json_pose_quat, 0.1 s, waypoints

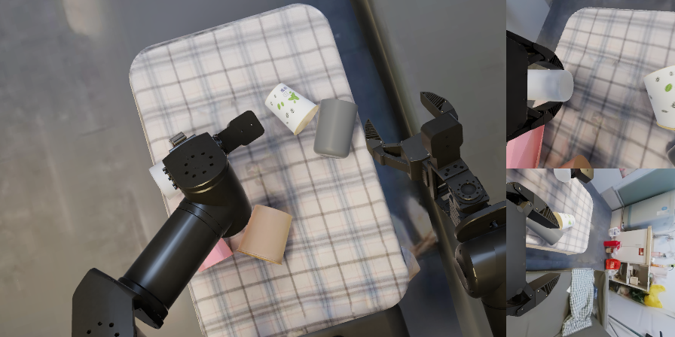R 478 -238 175, 82 11 -57, 16 -99 3, 94. L 501 122 24, 11 11 -99, -95 -27 -14, 69. Camera 363 41 1169, 8 -2 -100, -30 -95 0
{"right": {"position": [0.478, -0.238, 0.175], "rotation": [0.022, -0.882, -0.077, -0.464], "gripper": 0.094}, "left": {"position": [0.501, 0.122, 0.024], "rotation": [0.078, -0.797, 0.599, -0.012], "gripper": 0.069}}

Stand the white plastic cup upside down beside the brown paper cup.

{"left": {"position": [0.501, 0.122, 0.045], "rotation": [0.079, -0.801, 0.593, -0.016], "gripper": 0.064}}
